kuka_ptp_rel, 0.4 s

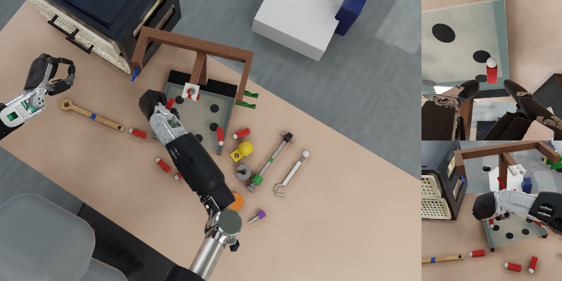R joints -84 -23 61 -64 62 -25 33, 486 0 72, 51 0 -86, 0 100 0, 30, tips 23 20 161, 9 61 150, -2 34 79, -16 33 80, -26 24 71. L joints -37 48 -29 -88 8 33 27, 494 285 95, 80 -16 -58, 56 54 63, 0, tips -24 39 155, -10 47 144, 2 34 81, 17 32 80, 27 23 72. Camera 226 -231 1097, 21 8 -97, 39 -92 1

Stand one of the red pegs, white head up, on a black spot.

R: PTP_REL {A1 0.75, A2 2.95, A3 1.45, A4 7.16, A5 3.48, A6 -0.16, A7 -5.91}
R: GRIP(29.1)
